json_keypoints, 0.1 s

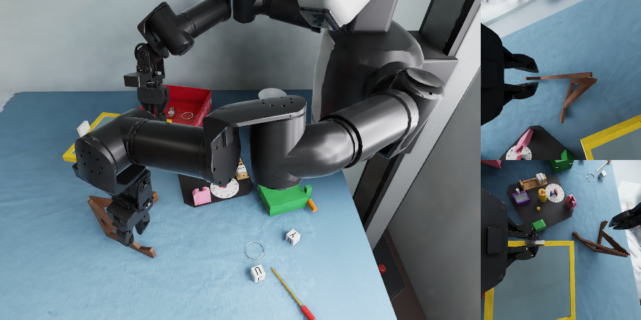R 580 -57 118, 7 34 -94, 98 -19 0, 10. L 573 286 75, 19 -10 -98, -49 -87 0, 24. Camera 315 703 724, -1 -73 -68, -100 1 0
{"right": {"points": [571.6, -97.1, 230.6, 564.8, -53.7, 117.9, 594.3, -59.4, 117.9]}, "left": {"points": [550.0, 298.3, 192.1, 562.3, 266.4, 75.0, 583.9, 305.0, 75.1]}}

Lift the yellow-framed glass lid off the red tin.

{"right": {"points": [574.2, -96.6, 200.5, 569.6, -54.1, 87.9, 589.3, -57.2, 87.7]}, "left": {"points": [550.2, 298.4, 192.1, 562.5, 266.3, 75.0, 584.3, 305.1, 75.1]}}
